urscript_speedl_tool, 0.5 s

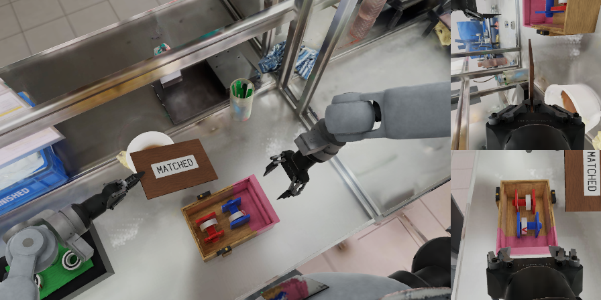R 123 821 256, -44 87 -22, -44 0 90, 70. L -221 806 283, 62 37 69, -35 92 -18, 6. Camera 988, 0 91 40, 100 0 0

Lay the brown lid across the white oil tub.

speedl(in_tool([0.000, -0.002, -0.001, 0.00, 0.00, 0.00]), a=5) # right
rq_move(80) # right
speedl(in_tool([-0.205, 0.008, -0.010, -0.16, 0.01, 0.05]), a=5) # left
rq_move(255) # left
